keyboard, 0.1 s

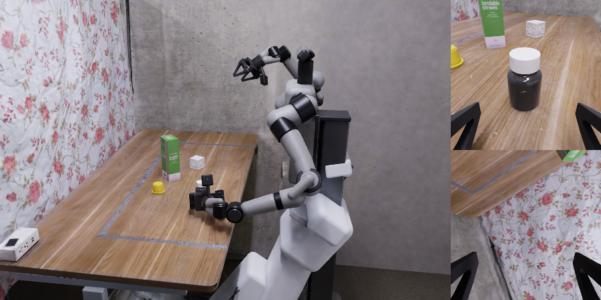R 66 388 2057, -78 62 12, -44 -40 -81, 89. L -84 782 1618, -20 13 97, 98 -1 21, 89. Camera 836, 0 34 94, 100 0 0

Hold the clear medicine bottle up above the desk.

L> a2 f3 w9 x1
